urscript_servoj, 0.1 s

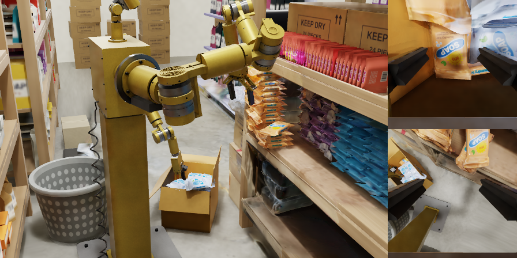R joints 10 77 30 -79 78 117 59, 416 -145 203, 26 9 -96, 32 -95 0, 90. L joints 65 62 -3 -59 -22 45 -50, 368 439 -457, 22 10 -97, -52 -83 -21, 83. Camera -385 -1592 687, 35 87 -34, 93 -38 0
servoj([0.1753, 1.3494, 0.5175, -1.3795, 1.3622, 2.0402, 1.0243]) # right
rq_move(3) # right
servoj([1.1390, 1.0819, -0.0558, -1.0369, -0.3763, 0.7817, -0.8717]) # left
rq_move(22) # left

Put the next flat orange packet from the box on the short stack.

rq_move(1) # right
servoj([1.1339, 1.0707, -0.0588, -1.0451, -0.3836, 0.7820, -0.8659]) # left
rq_move(14) # left
